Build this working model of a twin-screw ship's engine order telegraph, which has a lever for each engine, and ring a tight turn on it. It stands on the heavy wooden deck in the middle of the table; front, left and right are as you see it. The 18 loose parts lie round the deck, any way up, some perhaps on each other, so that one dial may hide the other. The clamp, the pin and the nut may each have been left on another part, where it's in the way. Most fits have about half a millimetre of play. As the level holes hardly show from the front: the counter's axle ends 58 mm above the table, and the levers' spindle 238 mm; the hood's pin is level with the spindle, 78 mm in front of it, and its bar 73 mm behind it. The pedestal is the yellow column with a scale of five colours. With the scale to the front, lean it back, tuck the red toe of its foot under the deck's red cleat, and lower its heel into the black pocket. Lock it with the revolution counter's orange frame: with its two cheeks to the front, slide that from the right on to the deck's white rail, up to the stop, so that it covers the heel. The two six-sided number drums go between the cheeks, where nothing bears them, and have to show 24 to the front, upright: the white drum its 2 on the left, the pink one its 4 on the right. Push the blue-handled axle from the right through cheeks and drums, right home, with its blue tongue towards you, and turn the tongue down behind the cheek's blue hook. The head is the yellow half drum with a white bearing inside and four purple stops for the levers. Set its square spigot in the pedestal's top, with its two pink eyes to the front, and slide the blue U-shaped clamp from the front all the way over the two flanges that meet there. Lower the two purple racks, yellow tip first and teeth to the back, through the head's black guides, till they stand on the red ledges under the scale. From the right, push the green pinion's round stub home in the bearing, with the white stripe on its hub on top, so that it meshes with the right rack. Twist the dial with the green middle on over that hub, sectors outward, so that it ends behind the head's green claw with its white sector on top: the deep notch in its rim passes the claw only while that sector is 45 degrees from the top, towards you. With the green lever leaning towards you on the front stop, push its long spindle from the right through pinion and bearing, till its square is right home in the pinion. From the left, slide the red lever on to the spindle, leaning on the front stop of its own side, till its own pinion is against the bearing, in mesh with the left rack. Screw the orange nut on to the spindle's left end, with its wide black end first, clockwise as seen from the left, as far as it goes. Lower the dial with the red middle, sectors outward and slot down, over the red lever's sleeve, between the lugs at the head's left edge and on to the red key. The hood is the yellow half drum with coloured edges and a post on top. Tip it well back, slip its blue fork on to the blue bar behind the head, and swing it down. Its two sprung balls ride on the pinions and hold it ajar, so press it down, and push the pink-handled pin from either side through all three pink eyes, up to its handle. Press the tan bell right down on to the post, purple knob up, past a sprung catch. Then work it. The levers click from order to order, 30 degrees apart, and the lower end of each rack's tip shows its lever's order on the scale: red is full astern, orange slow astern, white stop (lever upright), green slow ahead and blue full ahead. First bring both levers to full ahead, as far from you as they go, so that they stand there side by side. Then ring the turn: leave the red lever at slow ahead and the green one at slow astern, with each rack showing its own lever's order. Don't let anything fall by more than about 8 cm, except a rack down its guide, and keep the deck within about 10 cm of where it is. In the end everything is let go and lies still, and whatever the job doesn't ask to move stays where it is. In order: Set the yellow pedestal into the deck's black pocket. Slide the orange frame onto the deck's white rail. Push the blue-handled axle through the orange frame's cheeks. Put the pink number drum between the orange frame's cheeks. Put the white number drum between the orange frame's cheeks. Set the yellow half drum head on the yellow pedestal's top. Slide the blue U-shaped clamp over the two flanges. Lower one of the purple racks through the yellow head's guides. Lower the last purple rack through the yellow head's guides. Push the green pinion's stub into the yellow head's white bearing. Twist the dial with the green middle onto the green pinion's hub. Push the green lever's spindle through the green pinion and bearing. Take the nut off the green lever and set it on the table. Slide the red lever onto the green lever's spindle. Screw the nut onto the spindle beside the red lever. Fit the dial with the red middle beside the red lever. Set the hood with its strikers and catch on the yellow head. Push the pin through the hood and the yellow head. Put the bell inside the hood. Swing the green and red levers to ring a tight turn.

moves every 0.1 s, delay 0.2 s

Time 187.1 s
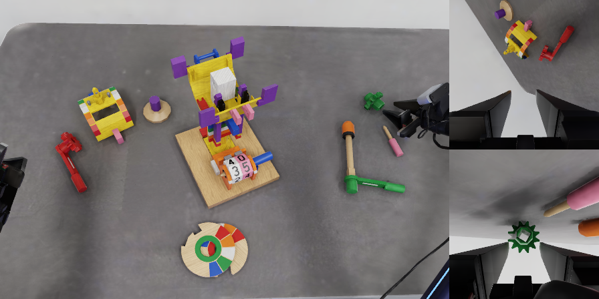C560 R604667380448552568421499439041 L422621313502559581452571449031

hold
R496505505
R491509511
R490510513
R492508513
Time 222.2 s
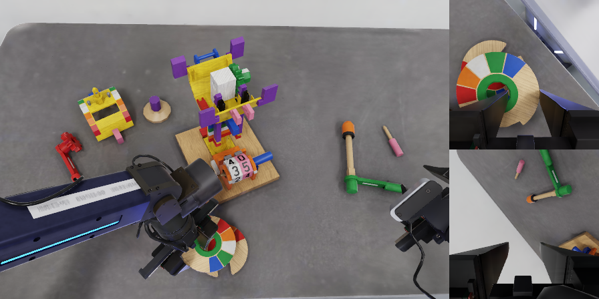C560 R577621310501557582440566455041 L490665289520597483434501424039

R469506499499481495488 L506506493492508485490
R467504496500480495500 L507504493493509484490
R468503492501480495500 L507502493494509483490
R469503489501480495500 L507501493495508482490
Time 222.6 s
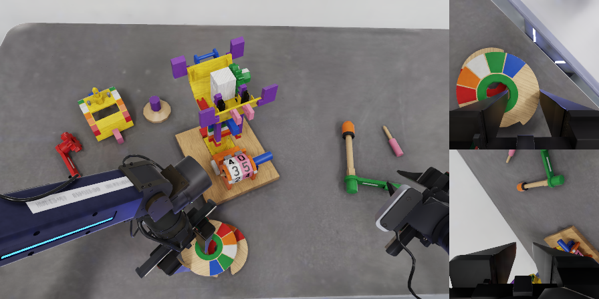C560 R568622310489559580452567444022 L490666287531592475431503428039

R469503487501479495500 L507500494496508481490
R469504486501479495500 L506498495497508481490
R470505484501479496500 L506496496498508481490
R471505484501480496500 L505495496499507480490
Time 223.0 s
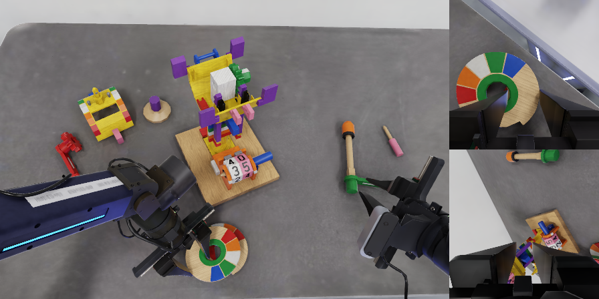C560 R556623307471558576472571435021 L492667285546582465427513433039

R472506484501480495500 L504494496500506480490
R472507484502479495500 L504492496500506480490
R473508485502479495500 L504490497501506479490
R473508486502479495500 L503490497502505479490
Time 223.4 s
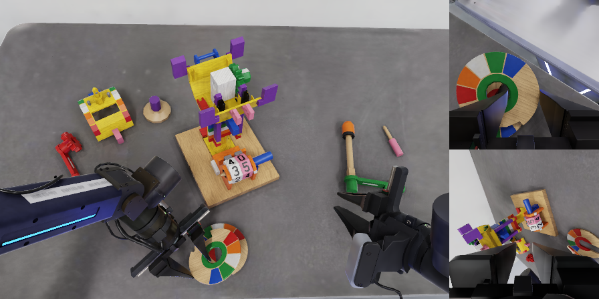C560 R544625301455559567493573432021 L492666284561569460427528437039

R472509488503480495500 L502493498502504486490
R471511489503480495500 L502495499502502492490
R472513490503480495500 L502497499501502496490
R471515490503479495500 L502498499500501497490
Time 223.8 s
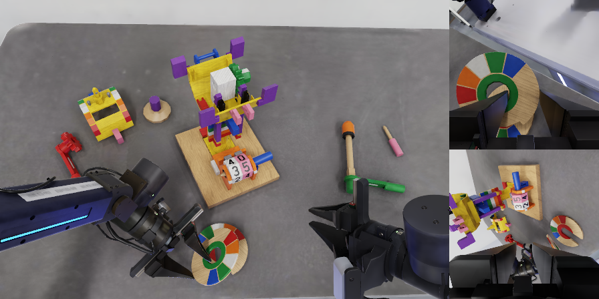C560 R534629296442561555516574435021 L493663283571557458431541440039

R471518489504479495500 L501498499
R471519489504479495500 L501498499
R471519488505480495500
R472520487505480495500
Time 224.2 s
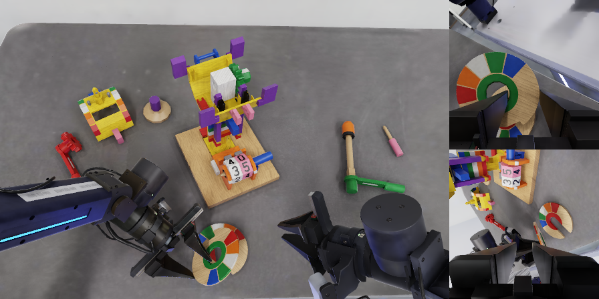C560 R523636292434564540537574444021 L493663283571556458432543441039

R483512491504487497500
R486511490503488498500
R485511488503487498500
R485513487502487497500
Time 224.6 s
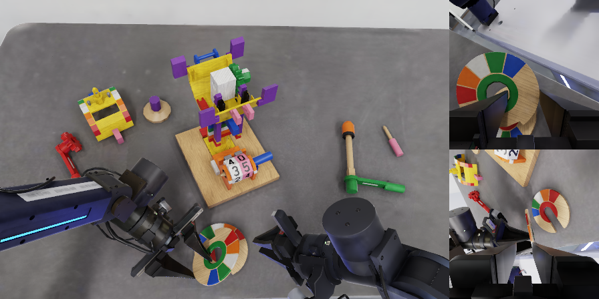C560 R515642288430566528552574456021 L493663283572555458432544441039

R491507492502492498500
R493506492502493499500
R494506491501493499500
R494506491501493499500
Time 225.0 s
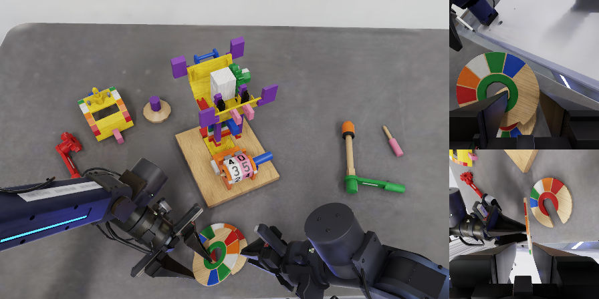C560 R510646285429567521559573466021 L493663283572555458432544441039

R495505492501494499500
R495505492501495499500
R496505492501495499500
R496505493501495499500
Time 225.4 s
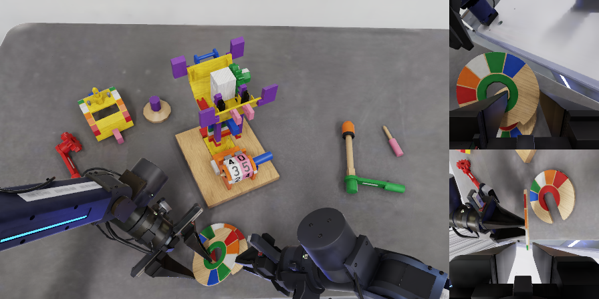C560 R508648282428567517562573471021 L493663283572555458432544441039

R497505494500495499500
R498503496500497499500
R499502497
R500501498
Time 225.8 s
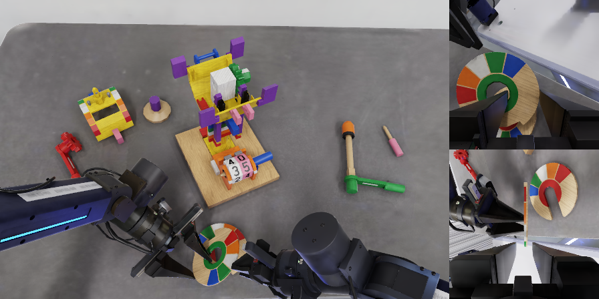C560 R507649280428568514564573475021 L493663283572555458432544441039

hold
hold
R501502500
hold
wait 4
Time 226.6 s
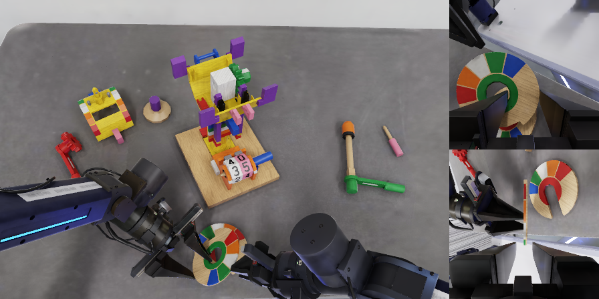C560 R507649279428568513564573476021 L493663283572555458432544441039

hold
R494505501
R490509502
R489508502
R490506502
R491505501500500502500
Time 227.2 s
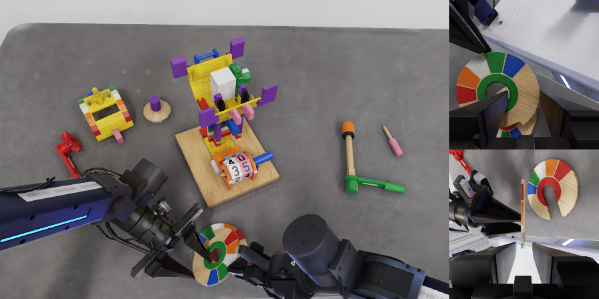C560 R505652280429569513565572476021 L493663283572555458432544441039

R493504501
R494503501
R493503500
R493504500
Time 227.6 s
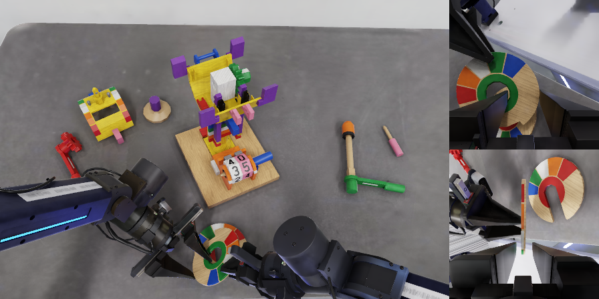C560 R502654280428568513565573476021 L493663283572555458432544441039

R494503501
R496501501
R498500500
R499499500499500501478
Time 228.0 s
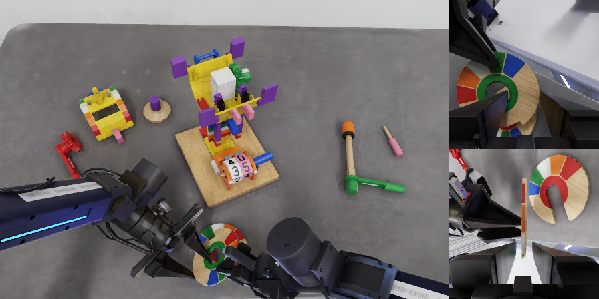C560 R500656281428568513565573477021 L493663283572555458432544441039

R499500500499500501478
R499500499499500501491
hold
hold
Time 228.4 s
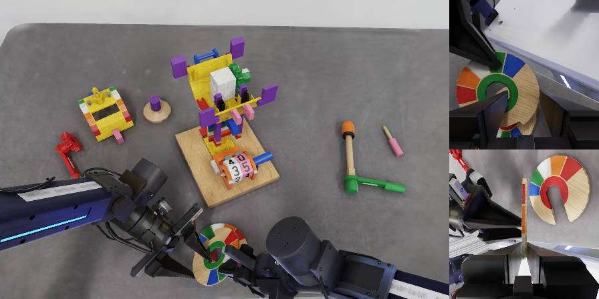C560 R500656281428568513564573476005 L493663283572555458432544441039

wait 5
L501500500500500500520
L501500500500500500520
L501500500500500500517
R501500502
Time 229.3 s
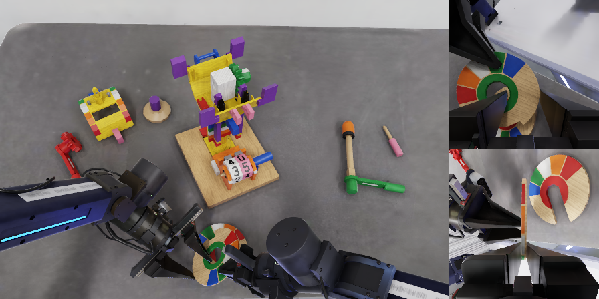C560 R500656281428568513564573476005 L493663283572555458432543441040

R501500502
R501500502
R501500502
R501500502 L493496504
L486491508
L482487510
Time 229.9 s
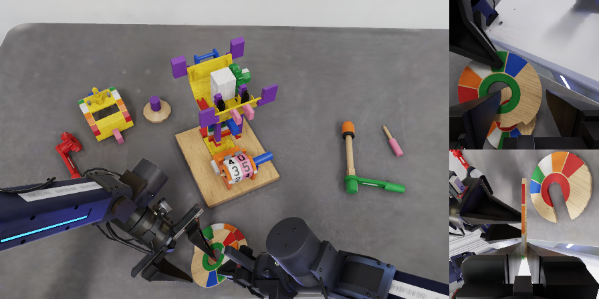C560 R500656280427567512564573476005 L493662283572555458432544441057

L481486508
L488491503
L495496499
L491495508507498501500
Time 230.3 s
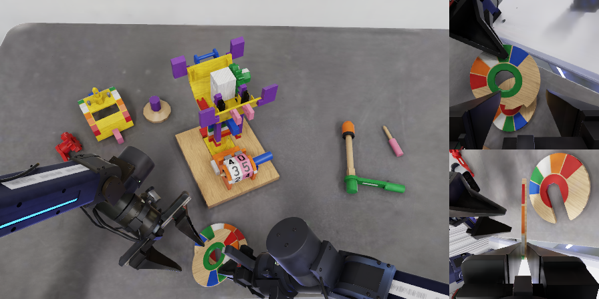C560 R500656280427568512564573476005 L488659288572555458432544441057

L484491519514494503500
L477490525518492506500
L475492524517491507500
R499486506501503503496 L477494520514492507500
